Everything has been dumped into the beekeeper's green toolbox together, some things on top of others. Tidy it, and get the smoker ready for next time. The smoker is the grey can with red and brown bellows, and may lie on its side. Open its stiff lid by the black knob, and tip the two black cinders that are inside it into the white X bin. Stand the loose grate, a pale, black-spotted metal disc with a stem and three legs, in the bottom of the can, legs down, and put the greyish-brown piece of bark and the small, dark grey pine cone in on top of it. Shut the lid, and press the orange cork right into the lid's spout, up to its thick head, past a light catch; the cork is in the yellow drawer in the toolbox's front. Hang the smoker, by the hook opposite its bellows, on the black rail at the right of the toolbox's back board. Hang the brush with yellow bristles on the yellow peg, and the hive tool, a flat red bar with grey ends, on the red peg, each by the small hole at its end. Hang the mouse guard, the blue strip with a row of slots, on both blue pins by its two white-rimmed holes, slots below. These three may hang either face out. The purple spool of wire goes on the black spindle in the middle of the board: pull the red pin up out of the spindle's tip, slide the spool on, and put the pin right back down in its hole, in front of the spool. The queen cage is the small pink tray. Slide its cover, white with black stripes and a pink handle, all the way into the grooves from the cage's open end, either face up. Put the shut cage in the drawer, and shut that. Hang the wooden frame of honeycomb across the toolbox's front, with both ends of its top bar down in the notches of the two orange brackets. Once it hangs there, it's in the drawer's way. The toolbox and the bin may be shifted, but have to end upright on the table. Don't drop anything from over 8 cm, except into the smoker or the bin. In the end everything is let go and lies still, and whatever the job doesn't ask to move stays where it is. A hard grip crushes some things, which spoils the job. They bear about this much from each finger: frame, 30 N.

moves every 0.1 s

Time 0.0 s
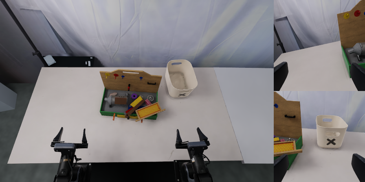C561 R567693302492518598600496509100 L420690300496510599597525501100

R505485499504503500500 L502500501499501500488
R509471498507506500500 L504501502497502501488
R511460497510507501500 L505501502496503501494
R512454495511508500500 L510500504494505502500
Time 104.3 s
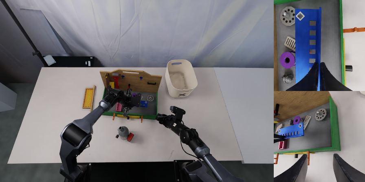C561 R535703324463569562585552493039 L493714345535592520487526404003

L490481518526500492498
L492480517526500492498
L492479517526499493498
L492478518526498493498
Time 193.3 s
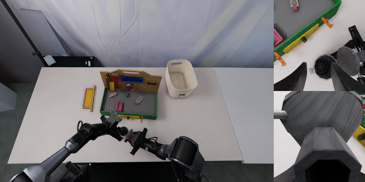C561 R488730300424548543550501587040 L477704309546582533570490429039

L496505514487479494500
L496505514487479494500
L496506513487479493500
L496506513487479493500
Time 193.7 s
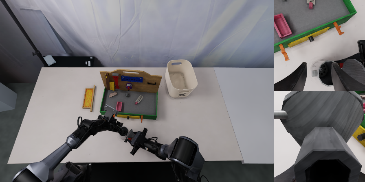C561 R488730300424548543550501587040 L475705314544583534583477449039

L496506513487479493500
L496506514488479493500
L496506514488479493500
L496506514488478493500
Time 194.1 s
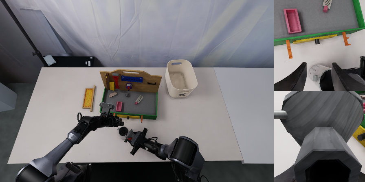C561 R488730300424548543550501587040 L473706319542584534590466474039

L496505514488478493500
L495506513488479493500
L495506513488479493500
L495507513488479493500
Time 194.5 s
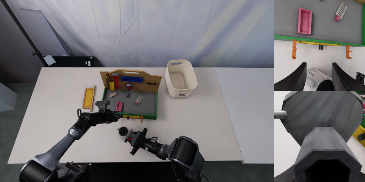C561 R488730300424548543550501587040 L471706324540585535590457500039

L495506514488479492500
L495506514488479492500
L496506514488479492500
L496507513488479492500
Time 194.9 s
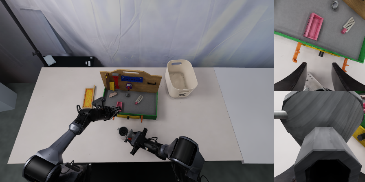C561 R488730300424548543550501587040 L468707329539585535583451526039

L495507513488479492500
L495507513488479492500
L495507513488479492500
L495507514488479491500
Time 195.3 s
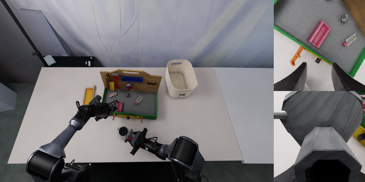C561 R488730300424548543550501587040 L466708334538586534569449551039

L495507514488479491500
L495507514489479491500
L495507513489479492500
L495507513489479492500
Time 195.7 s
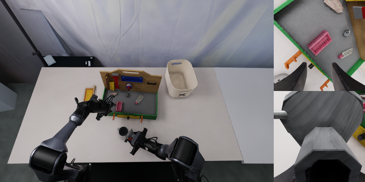C561 R488730300424548543550501587040 L463709339538586534550450571039

L495507513488479491500
L495507513488480491500
L495507513489480491500
L495508513489480491500
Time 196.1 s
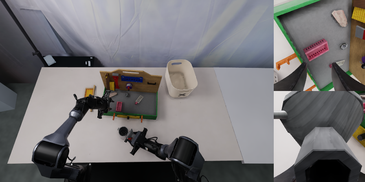C561 R488730300424548543550501587040 L461710343538586534527454585039

L494508514489479491500
L494508514488479491500
L494507514489479491500
L494507513489479491500
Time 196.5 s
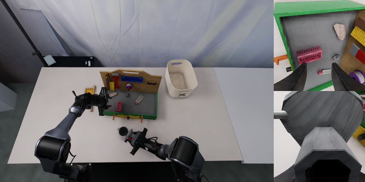C561 R488730300424548543550501587040 L458711348538586534505461592039

L494508513489479490500
L494508513489479490500
L494508514489479490500
L494508514489479490500
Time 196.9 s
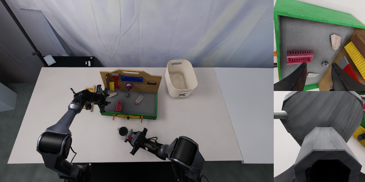C561 R488730300424548543550501587040 L455712354538586535476473593039

L493508514489480490500
L493508513489480490500
L493508513489480490500
L494508513489479490500
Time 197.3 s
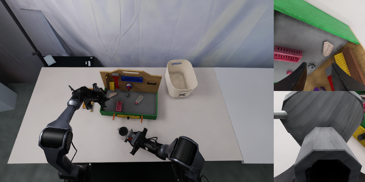C561 R488730300424548543550501587040 L452713359538585536453485587039

L494508513489480490500
L496507508492486493500
L499510506494490495500
L502512505495493496500
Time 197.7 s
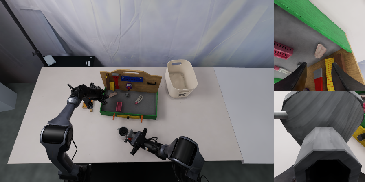C561 R488730300424548543550501587040 L450715362538585536438494579039

L503513505496494496500
L503511505496495496500
L504511505497496497500
L504511505498497498500
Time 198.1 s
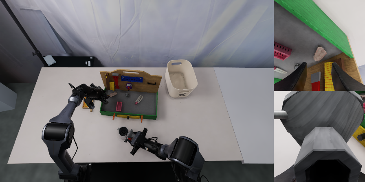C561 R488730300424548543550501587040 L450717363539585535435499576039

L505511505
L504509503
L503506502
L503505501
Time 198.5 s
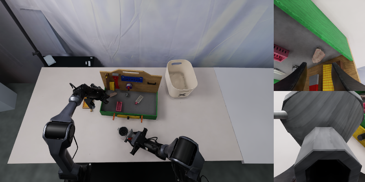C561 R488730300424548543550501587040 L450719364539585535434499575039

L503505501
L504505501
L504505501
L503504500
L502502500
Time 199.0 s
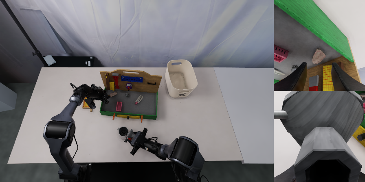C561 R488730300424548543550501587040 L451719365539585535433500575039

hold
hold
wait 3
L504507503
L507513507
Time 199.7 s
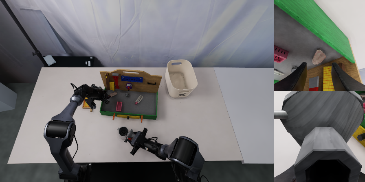C561 R488730300424548543550501587040 L451721365539585535433500575039

L509516510
L508514510
L507511508
L504506506
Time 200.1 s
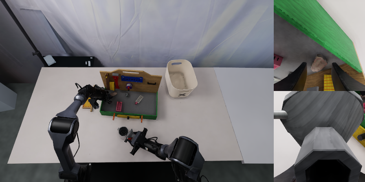C561 R488730300424548543550501587040 L454726367539585534433501574039

L504504505
L503504505
L503505505
L504506504
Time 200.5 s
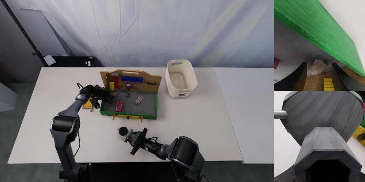C561 R488730300424548543550501587040 L455729369539585534433501574039

L504506504
L503504504
L502502503
L501500502
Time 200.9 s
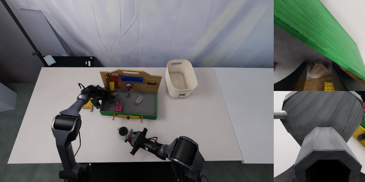C561 R488730300424548543550501587040 L456730369539585534433501574039

L500499502
L500499501
hold
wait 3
L500499501501500500495
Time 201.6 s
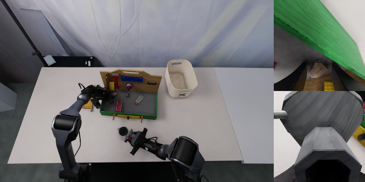C561 R488730300424548543550501587040 L456730370539585535433500575039

L500499501501500500495
L500499500501500500492
L500500499500500500492
L500500499500500500492
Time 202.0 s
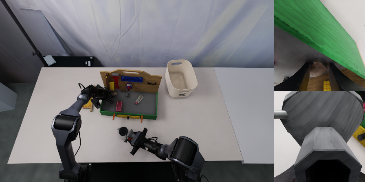C561 R488730300424548543550501587040 L456730370539585536433500575029

L500500499500500500492
L500500499500500500492
L500500499500500500492
L500500499500500500495
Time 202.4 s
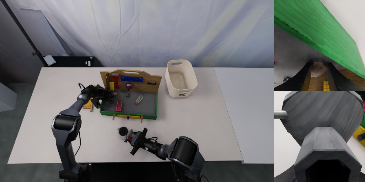C561 R488730300424548543550501587040 L456730370539585536433500575026

L500500499500500500495
L500500499500500500506
hold
hold
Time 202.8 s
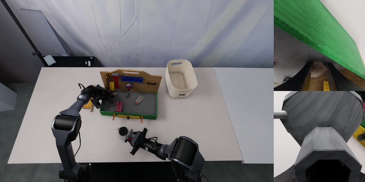C561 R488730300424548543550501587040 L456730370539585536433500574026

hold
L500495498
L500491496
L499480492
L499471489
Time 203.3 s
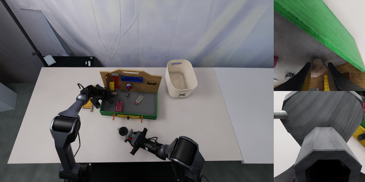C561 R488730300424548543550501587040 L456726369539584537433499574026

L500468484500503502500
L500470481501505505500
L502479477504510509500
L504485475506513512500
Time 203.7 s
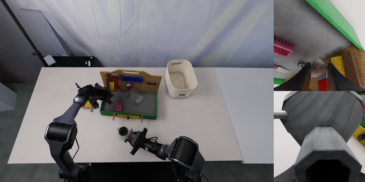C561 R488730300424548543550501587040 L457716363537585537439493579026

L504490475508515513500
L504491477510517514500
L502491481512517515500
L502490483512517515500
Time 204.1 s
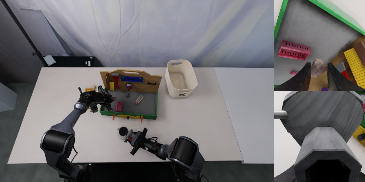C561 R488730300424548543550501587040 L460713354532587538456478587026

L501490484512517515500
L501490485513518514500
L501490486513518514500
L502491487513518514500
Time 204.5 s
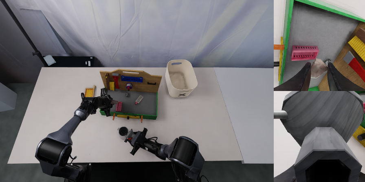C561 R488730300424548543550501587040 L461711348527586543478462590026

L502491488513518514500
L502490488513518513500
L502490489514518513500
L503490490514519512500
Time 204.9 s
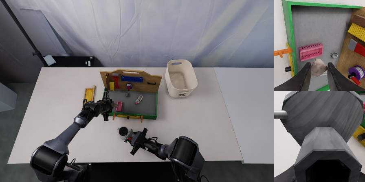C561 R488730300424548543550501587040 L462708342525584548502450586026

L503490490514519512500
L504490491514519512500
L505491491514519512500
L505491491514519512500
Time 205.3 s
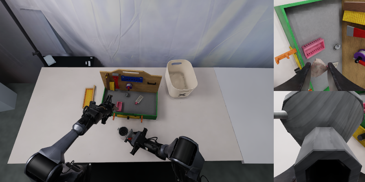C561 R488730300424548543550501587040 L464706337525581554527441576026

L506491491514519512500
L506490491514519512500
L507490492514519511500
L508491492514520511500
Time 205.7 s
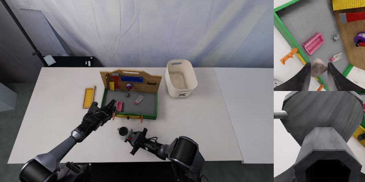C561 R488730300424548543550501587040 L466704334527577558546437563026

L508491491514520511500
L509492490515520511500
L509491490515520510500
L510492490515520510500
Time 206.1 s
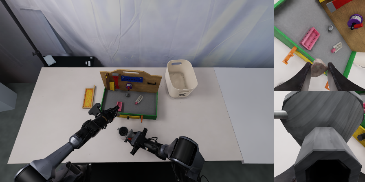C561 R488730300424548543550501587040 L469703329532572562567437539026

L510492490515520510500
L510492490514520510500
L511492489514520510500
L511493488515520509500
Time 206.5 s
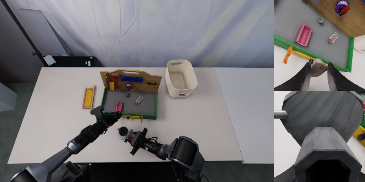C561 R488730300424548543550501587040 L471702324538567563580441515026

L511494487515520509500
L511494487515520509500
L512494486515520509500
L512495485515520509500
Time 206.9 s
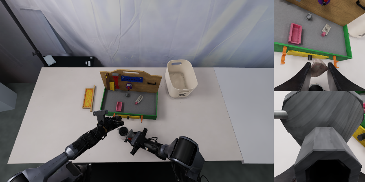C561 R488730300424548543550501587040 L474701319545563564586450489026

L511496485515520509500
L511496484515520509500
L511497484515520508500
L511497483515520508500
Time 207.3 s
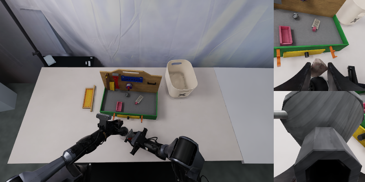C561 R488730300424548543550501587040 L477701313552559562585462464026

L511498482515520508500
L510498481515520508500
L509500482514519507500
L508500484513516506500
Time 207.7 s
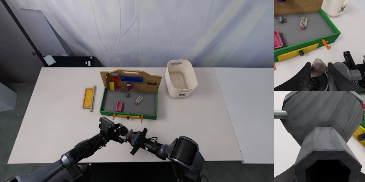C561 R488730300424548543550501587040 L479702307559556558578476442026

L507500488510513504500
L506501492507509503500
L505502495505507501500
L504503496504506501500
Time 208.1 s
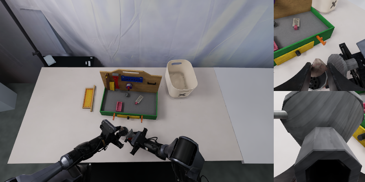C561 R488730300424548543550501587040 L481704304563555555572485432026

L504503497503504500500
L503504500501503500500
L502506501
L502505501
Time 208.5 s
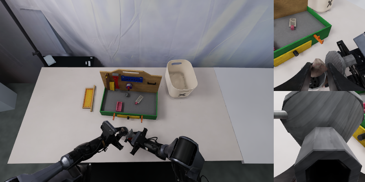C561 R488730300424548543550501587040 L481705303565554553570486429026

L502503502
L502501502
L502500503
L502500503
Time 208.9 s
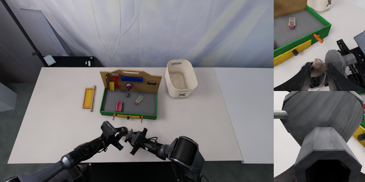C561 R488730300424548543550501587040 L481706302565554553569486429026

L502500502
L501499502
L501498502
L501498502
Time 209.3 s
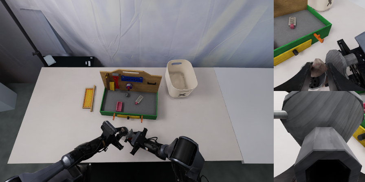C561 R488730300424548543550501587040 L481706303565555553570486430026

L501498501
L501498501
hold
hold
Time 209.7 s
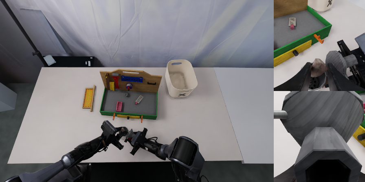C561 R488730300424548543550501587040 L481706303565554553570486430026

hold
hold
L501501501
L502501502
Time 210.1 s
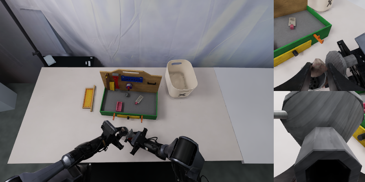C561 R488730300424548543550501587040 L482706303565554553569486429026

L503504504
L504505506
L503510506
L502513505
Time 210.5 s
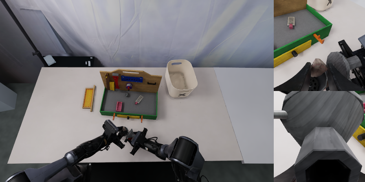C561 R488730300424548543550501587040 L483708305565554553569486429026

L500516503
L498520501
L496517500
L496513500
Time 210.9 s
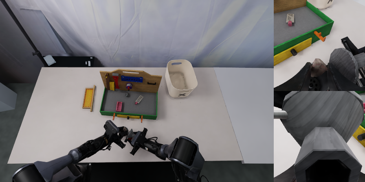C561 R488730300424548543550501587040 L483713306566554553569486429026

L497508499500499500514
L497505499500499501508
L497504498
L497504498
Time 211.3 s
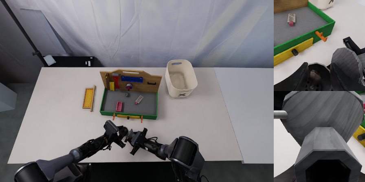C561 R488730300424548543550501587040 L483714306565553554570486430035

L497504497
L497504497
L497504497
L498503498
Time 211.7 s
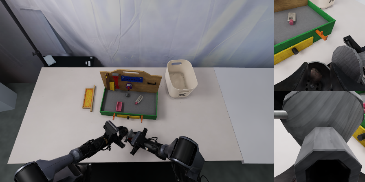C561 R488730300424548543550501587040 L483714306565554554570486430035

L498498498
L498492497
L495482495
L493472494501499499500
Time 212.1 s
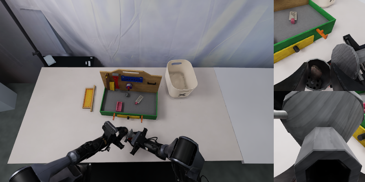C561 R488730300424548543550501587040 L481712304564555554570486430035

L493466499503497499500
L493464505504495499500
L496472520503492500504
L499480534502490501500
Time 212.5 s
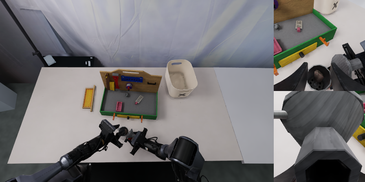C561 R488730300424548543550501587040 L479703307561554559574489434036

L501487529502492501500
L501497532501493502500
L501504537501492504500
L502506543501491504500
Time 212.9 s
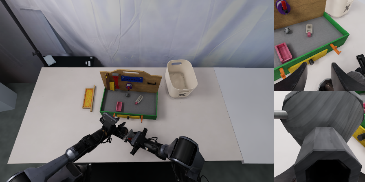C561 R488730300424548543550501587040 L479703317553557563580492440037

L503506546502492503500
L503506547502492502500
L503507546502492501500
L503508546503491501500
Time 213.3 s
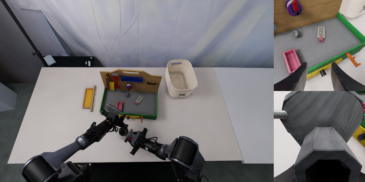C561 R488730300424548543550501587040 L480708331545559567585495447037

L503509546503491501500
L502510546503491501500
L501511546504490501500
L500511544504490501500
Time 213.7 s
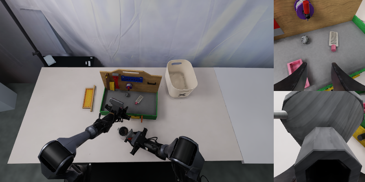C561 R488730300424548543550501587040 L481714344537560571589497455037

L499510541504490501500
L498505531504493500500
L498504526504494500500
L499503524504495499500
